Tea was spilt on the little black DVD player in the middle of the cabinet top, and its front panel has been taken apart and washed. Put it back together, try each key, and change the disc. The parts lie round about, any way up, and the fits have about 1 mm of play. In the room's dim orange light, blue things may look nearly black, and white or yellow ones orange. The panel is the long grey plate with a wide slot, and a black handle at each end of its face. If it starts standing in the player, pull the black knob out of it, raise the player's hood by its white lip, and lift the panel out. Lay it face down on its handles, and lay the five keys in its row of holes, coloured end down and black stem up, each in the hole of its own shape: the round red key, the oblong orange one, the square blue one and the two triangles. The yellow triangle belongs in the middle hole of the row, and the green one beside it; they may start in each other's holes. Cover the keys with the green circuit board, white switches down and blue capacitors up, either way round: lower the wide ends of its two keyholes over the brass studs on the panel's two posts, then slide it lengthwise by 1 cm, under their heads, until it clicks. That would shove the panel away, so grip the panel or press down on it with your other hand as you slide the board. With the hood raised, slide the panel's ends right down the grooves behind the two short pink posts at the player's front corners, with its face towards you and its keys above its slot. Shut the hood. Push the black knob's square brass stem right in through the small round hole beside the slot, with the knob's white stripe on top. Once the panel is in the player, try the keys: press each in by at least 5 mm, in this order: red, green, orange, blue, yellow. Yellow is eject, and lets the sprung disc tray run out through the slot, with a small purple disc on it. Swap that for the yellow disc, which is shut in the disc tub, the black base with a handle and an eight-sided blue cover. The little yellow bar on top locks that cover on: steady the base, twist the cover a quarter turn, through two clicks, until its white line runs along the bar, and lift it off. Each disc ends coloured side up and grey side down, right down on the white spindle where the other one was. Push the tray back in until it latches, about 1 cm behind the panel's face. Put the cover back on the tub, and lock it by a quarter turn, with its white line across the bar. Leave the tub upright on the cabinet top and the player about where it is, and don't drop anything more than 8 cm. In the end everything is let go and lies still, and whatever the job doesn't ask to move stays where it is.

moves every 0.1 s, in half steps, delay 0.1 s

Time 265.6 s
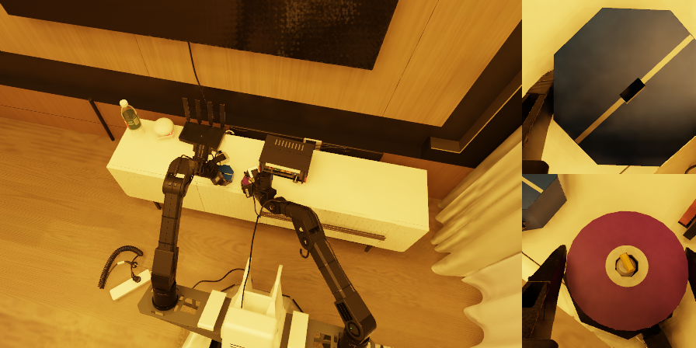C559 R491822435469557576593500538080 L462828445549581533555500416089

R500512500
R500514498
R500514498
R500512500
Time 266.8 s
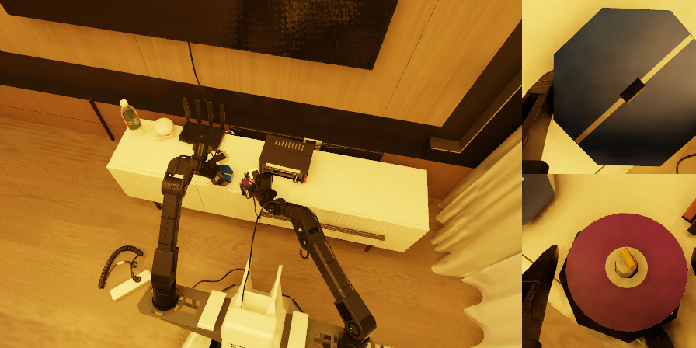C559 R492825435469557576593500538092 L461823443549582530555498416089

R520448462500496502500 L540426495504516499490
R523440468505494505500 L557440488502524501490
R521454476505494503500 L553458489502522500490
R527480477507486504500 L556474486500524500490
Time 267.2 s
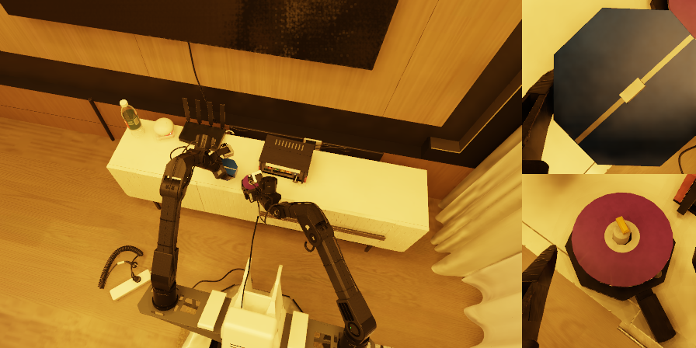C559 R495820428466557575592501540093 L468811442551582526546500411089

R532494478510476508500 L566484482500530500490
R537508481505484503500 L556490486500524500490
R540510486507486502500 L558494486501522498490
R534506486510478506500 L562496485501526498490
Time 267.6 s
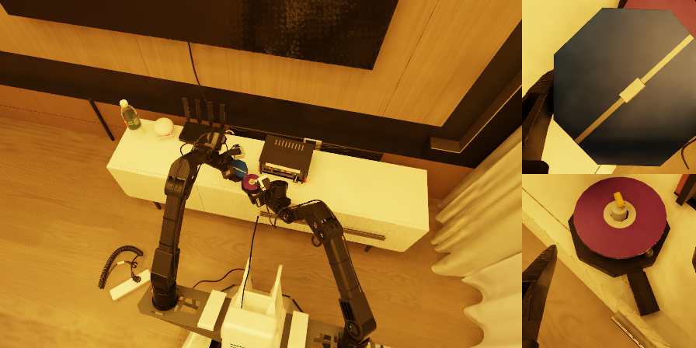C559 R499820424454551573585502552093 L479809438554582517530499405089

R530508487507484504500 L552496487501522498490
R535512492507488502460 L549502488501522498490
R526510490507486504460 L541508490501520498490
R524510490505486505460 L540506495501518498490
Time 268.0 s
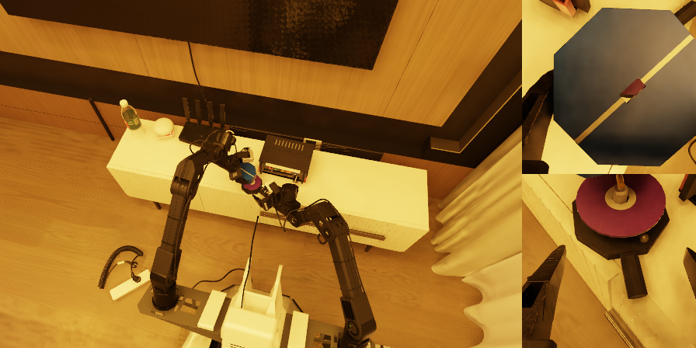C559 R503821421442545568577503563071 L488810435557582509516499401089

R525510494505490503470 L535506492501516498490
R516504498504496501483 L520500497501508498490
R513506495504494501494 L510502500
R510506491505490503500 L507502502
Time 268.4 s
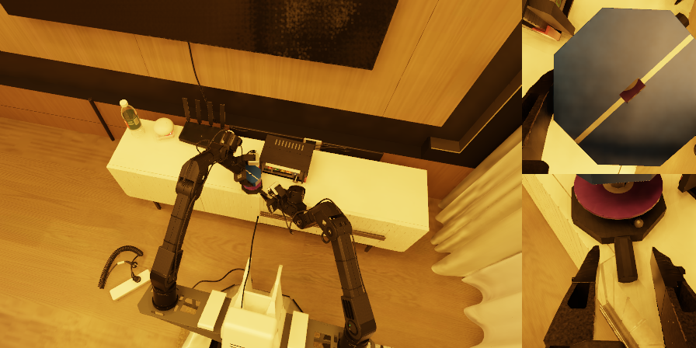C559 R506823420437541566573502569033 L492812434557582504508499400089

R517512492502492501500 L506504501
R517512494502494501500 L506506501
R515510492504492501500 L506508499
R515512492504492501500 L506508499
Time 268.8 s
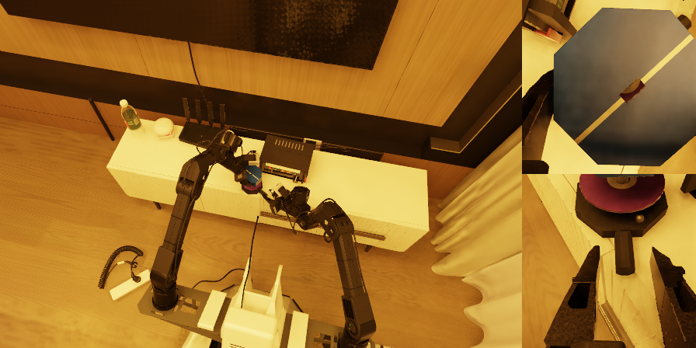C559 R509823419432537563568502573032 L493813434558581504508500400089

R511512493 L506504499
R507510494 L504500499
R501504496 L504498499
R499502496 L504498501
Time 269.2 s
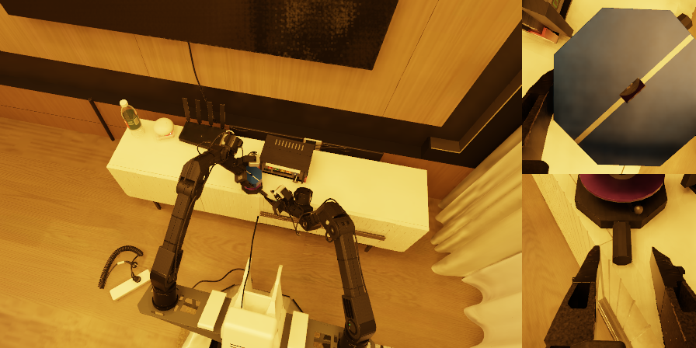C559 R510824418430536562566501575032 L493814434558582504508499400089

L504496501
L504496501
L504498501
hold
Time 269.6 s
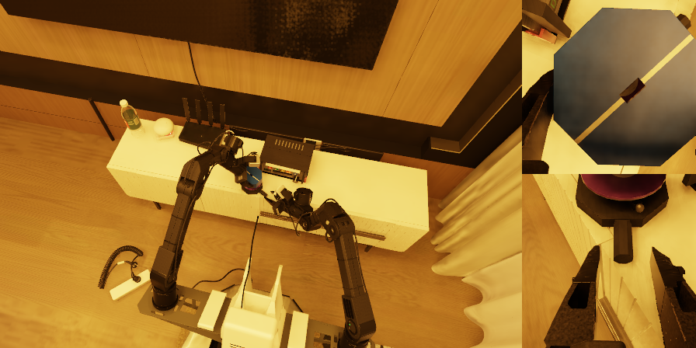C559 R510824418430536561566501575032 L493814433558582504508499400089

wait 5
R492508508 L497510503
R485516514 L493518504
R485518514 L492520502
R486520510 L493518498
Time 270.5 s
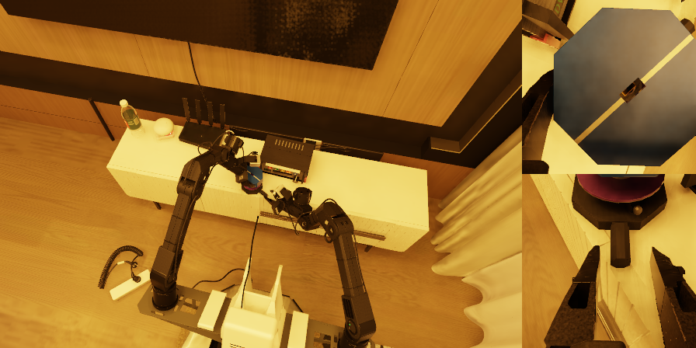C559 R509826420430536562566500575032 L494815434559581505508500400089

R485518508 L496514499
R487514507 L496514499
R487514507 L496512499
R489512507 L496510499
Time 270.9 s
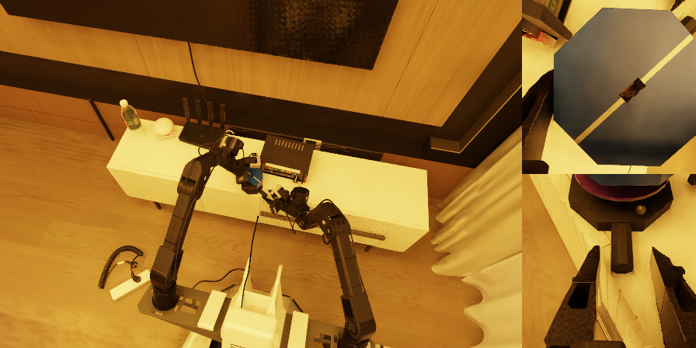C559 R507828421430536562566500575032 L494817434559581504507500400089

R489510507 L495512497
R489508505 L496514499
R493504504500498500467 L496510499
R494502501500498500467 L494506499
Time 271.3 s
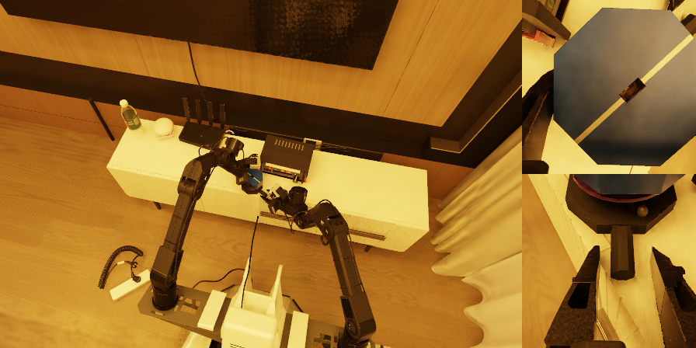C559 R506830422430536562566500575026 L494819434559581504507500400089

R498502500500500500481 L496504499
R498502500500500502484 L496502499
R498502500498500500484 L496502499
R498504499498500500484 L496504499
L496502499
